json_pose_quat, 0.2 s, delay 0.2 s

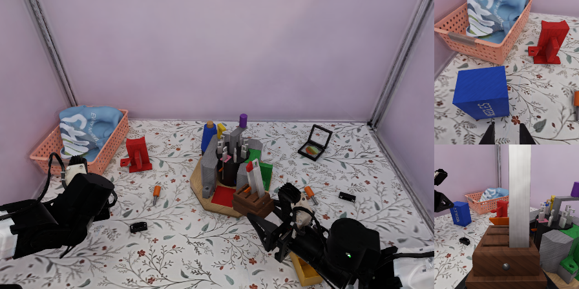R 191 -70 190, 71 70 -4, 70 -71 1, 52. L 269 329 134, 83 25 -50, 27 -96 -4, 25. Camera -171 12 679, 76 2 -65, 2 -100 0
{"right": {"position": [0.191, -0.070, 0.190], "rotation": [0.261, -0.666, -0.277, -0.641], "gripper": 0.052}, "left": {"position": [0.269, 0.329, 0.134], "rotation": [0.084, -0.859, -0.111, -0.492], "gripper": 0.025}}

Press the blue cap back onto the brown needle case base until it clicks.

{"right": {"position": [0.191, -0.070, 0.189], "rotation": [0.260, -0.666, -0.278, -0.641], "gripper": 0.012}, "left": {"position": [0.274, 0.363, 0.110], "rotation": [0.101, -0.830, -0.160, -0.526]}}
